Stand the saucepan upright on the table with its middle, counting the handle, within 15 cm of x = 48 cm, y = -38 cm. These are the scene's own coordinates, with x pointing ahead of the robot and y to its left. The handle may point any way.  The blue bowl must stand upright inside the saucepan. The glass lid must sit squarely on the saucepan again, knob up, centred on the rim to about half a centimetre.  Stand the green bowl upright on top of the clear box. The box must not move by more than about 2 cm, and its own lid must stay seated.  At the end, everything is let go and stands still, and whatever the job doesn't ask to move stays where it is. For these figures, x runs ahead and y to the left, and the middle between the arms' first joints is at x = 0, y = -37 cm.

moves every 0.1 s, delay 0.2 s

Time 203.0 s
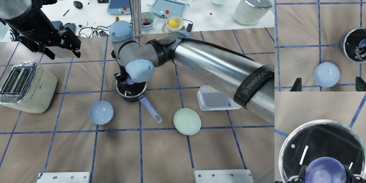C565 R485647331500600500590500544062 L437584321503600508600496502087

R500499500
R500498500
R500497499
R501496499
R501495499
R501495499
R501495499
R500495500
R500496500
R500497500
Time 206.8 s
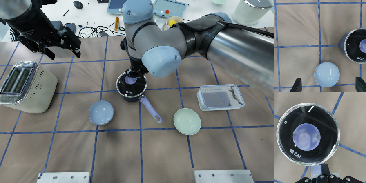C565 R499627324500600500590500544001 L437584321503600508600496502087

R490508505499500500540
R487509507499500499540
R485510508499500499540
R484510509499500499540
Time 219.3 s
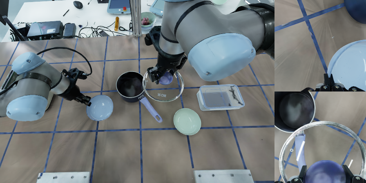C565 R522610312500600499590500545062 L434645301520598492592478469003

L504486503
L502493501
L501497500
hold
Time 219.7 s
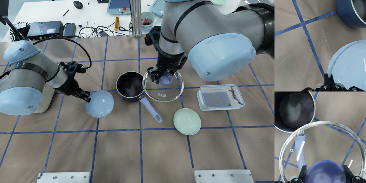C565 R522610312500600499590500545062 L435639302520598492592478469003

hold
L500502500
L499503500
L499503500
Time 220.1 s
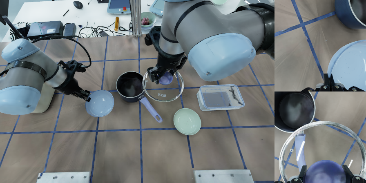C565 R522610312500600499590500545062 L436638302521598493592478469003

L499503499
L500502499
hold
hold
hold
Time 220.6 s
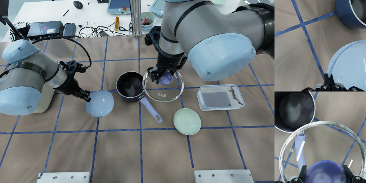C565 R522610312500600499590500545062 L436639302521598493592478469003

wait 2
L503498505500499501497
L512494518500497503497
L526489537500495506497
L545485556501492509497
L565483570502490511497
L583483577503488512497
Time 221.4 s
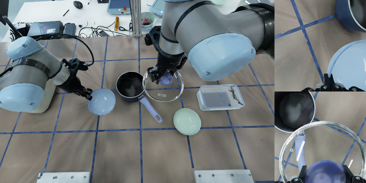C565 R522610312500600499590500545062 L439638307518598493594481471003

L593485574504488512497
L593488564504489510497
L578492548504491508497
L555495531503494505497
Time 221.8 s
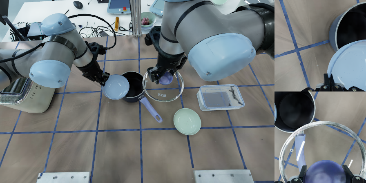C565 R522610312500600499590500545062 L458634325509600496598491480003

L534497518502496503497
L518498510
L509499505
L504499503
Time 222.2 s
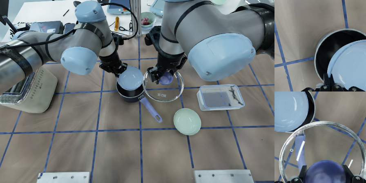C565 R522610312500600499590500545062 L471633332504600499599495485003

L502499501
hold
hold
hold
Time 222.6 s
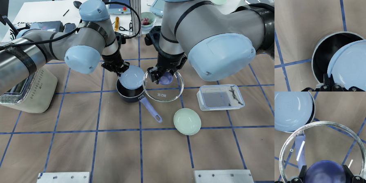C565 R522610312500600499590500545062 L472633333504600499599496486003

hold
L499505500
L498510500
L498515500
L497520500
L497522500
L497523500
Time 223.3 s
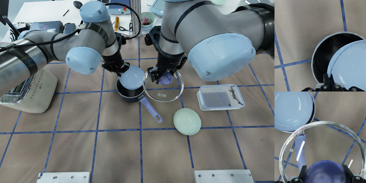C565 R522610312500600499590500545062 L472635333504600499599496486003

L497523499
L498523499
L498524499
L498524499
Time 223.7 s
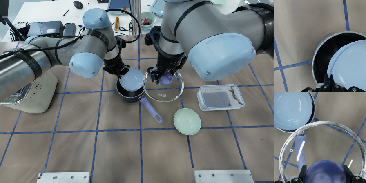C565 R522610312500600499590500545062 L471640333504600499599496486003

L498524500
L498524500
L498524500
L499524499
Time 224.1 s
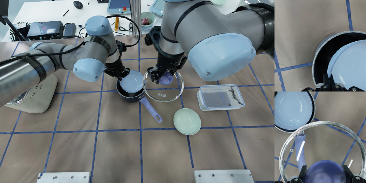C565 R522610312500600499590500545062 L471645333504600499599496486003

L499524499
L499523499
L499523499
L499523500
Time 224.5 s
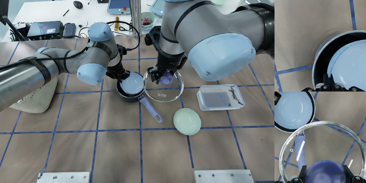C565 R522610312500600499590500545062 L471650333504600499599496486003

L500522500
L500521500
L500518500
L500515499
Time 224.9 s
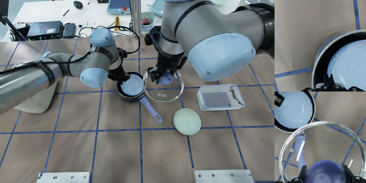C565 R522610312500600499590500545062 L471655333504600499599496486003

L500510499
L499507499
L499504499500500500514
L499503499500500500512
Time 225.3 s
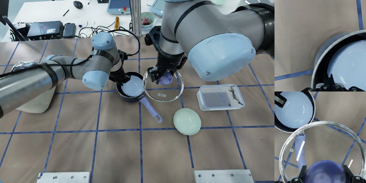C565 R522610312500600499590500545062 L471658333504600499599496486003

L500502499500500500512
L500502499500500500512
L500501500500500500508
hold
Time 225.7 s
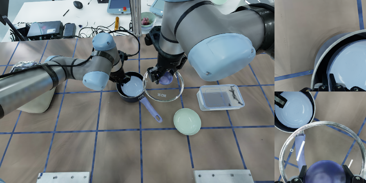C565 R522610312500600499590500545062 L471659333504600499599496486016

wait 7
L500492500
L500483500
L501471500
L501460500
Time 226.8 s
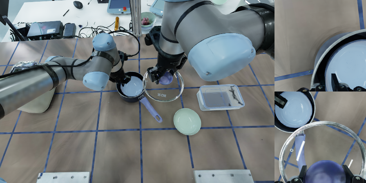C565 R522610312500600499590500545062 L471659333504600499599496486014

L497453496500500500540
L493450492500500500540
L480449481500500500540
L468448472501500500540
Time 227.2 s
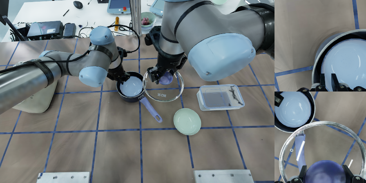C565 R522610312500600499590500545062 L471651333504600499599496486014

L458448463501500500540
L451449456500500500540
L447449453500500500536
L445449451500500500533
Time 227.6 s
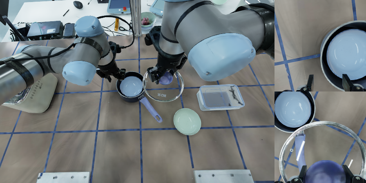C565 R522610312500600499590500545062 L463638326504600499599496486055

L447451452500500500529
L448453453500500500518
L457461461500500500505
L465469468
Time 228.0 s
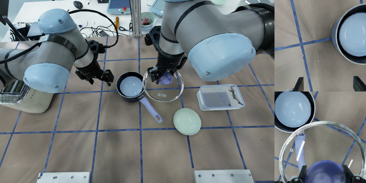C565 R522610312500600499590500545062 L450625315504600499599496486087

L477479478
L486487486
L493493492
L497496495
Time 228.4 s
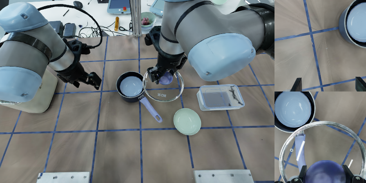C565 R522610312500600499590500545062 L443619308504600499599496486087

L499498497
hold
hold
hold
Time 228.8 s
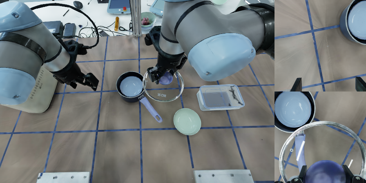C565 R522610312500600499590500545062 L441617307504600499599496486087

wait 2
R490506508502500500490
R463523527504500501490
R428547548506500502490
R394571561508500504490
R407563551507500503490
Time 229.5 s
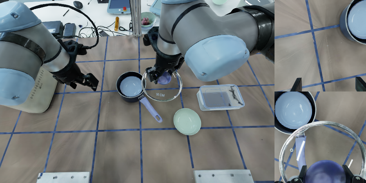C565 R518614316500600501590500545062 L441617306504600499599496486087

R400571545507500504490
R415562533506500503490
R438546522504500502490
R459530513503500502490
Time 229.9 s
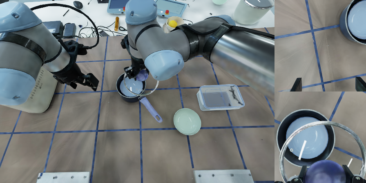C565 R494630328497600507590500545062 L441618306504600499599496486087

R478516507
R489508504
R495503502
R497501501
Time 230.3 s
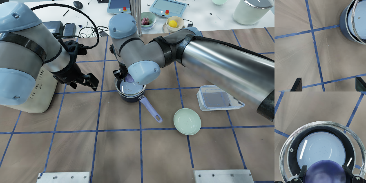C565 R485637331496600509590500545062 L441618307504600499599496486087

R498500501
hold
hold
hold
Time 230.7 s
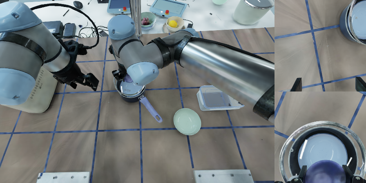C565 R484638331495599509590500545062 L441618307504600499599496486087

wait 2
R501504500
R502507500
R502511500
R502515500
R502517499
R502517499
R502514498
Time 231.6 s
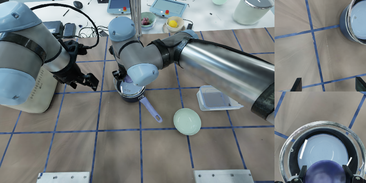C565 R484639332495599509589500545062 L441618307504600499599496486087

R503510496
R503507495
R504504494
R503504495497500498490
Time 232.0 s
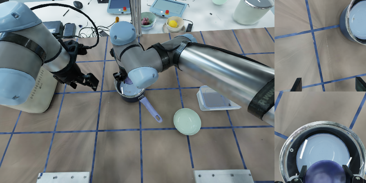C565 R484643331495599509589500545062 L441617307504600499599496486087

R503504497495500497490
R502506498492500496490
R501508500490500495490
R501509500490500495490
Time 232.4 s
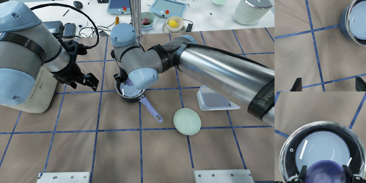C565 R485643330496600507589500545062 L441617307504600499599496486087

R500509501490500495490
R500506501493500496490
R500505500495500498490
R501503500497500499520
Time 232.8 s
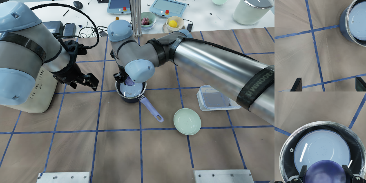C565 R485645330500600500589500545062 L441617307504600499599496486087

R501502500499500499520
R501501500499500500520
R501501500500500500520
R501501500500500500518
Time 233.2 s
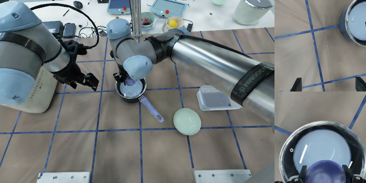C565 R485646330501600497589500545064 L441617307504600499599496486087

hold
hold
hold
hold
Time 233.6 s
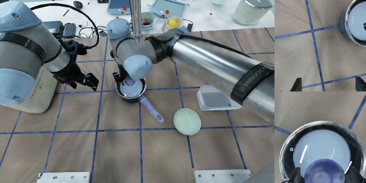C565 R485646330501600497589500545081 L441617307504600499599496486087

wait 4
R500493500500500500507
R500487500500500500507
R500475500500500500507
R499463501500500500507
R499462501
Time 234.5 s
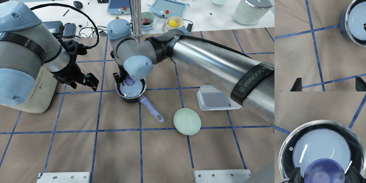C565 R485646330502600496589500545084 L441617307504600499599496486087

R499464500
R499474500
R500482500
R499489500
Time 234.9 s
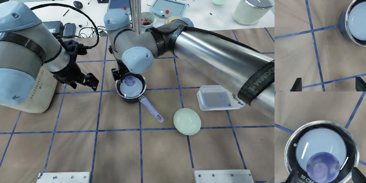C565 R485637330502600496589500545088 L441617307504600499599496486087

R499493500
R499495500
R499496500
R499497500
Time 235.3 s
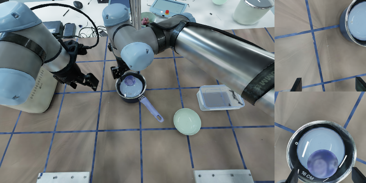C565 R485635330502600496589500545088 L441617307504600499599496486087

R500498500
hold
hold
hold
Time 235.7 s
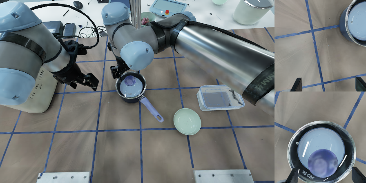C565 R485634330502600496589500545088 L441617307504600499599496486087

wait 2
R503501499500502499500
R512502495500506499500
R526504490499513497500
R542506483499522496500
R558508475499531494500
R571511466499538493500
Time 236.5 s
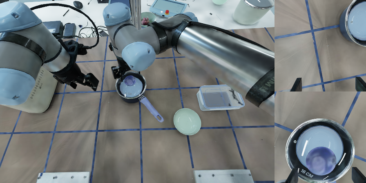C565 R489635329503600496592499539088 L441617307504600499599496486087

R581513457500544491500
R587516448500548490500
R589518442500551489500
R588520437501551489500
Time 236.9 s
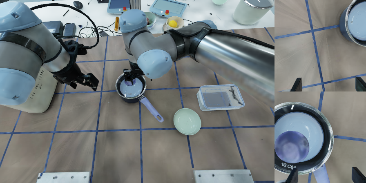C565 R506637320507600494599493508088 L441617307504600499599496486087

R584521435501550489500
R577521435501547489500
R567520440501541490500
R554518448501534491500
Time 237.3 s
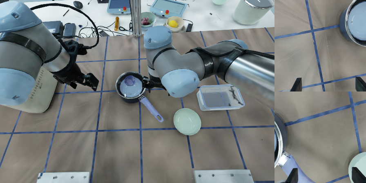C565 R526641306513599490593484466088 L441617307504600499599496486087

R540514461501525493500
R525509474501517496500
R515506485501510497500
R508503492501505499500
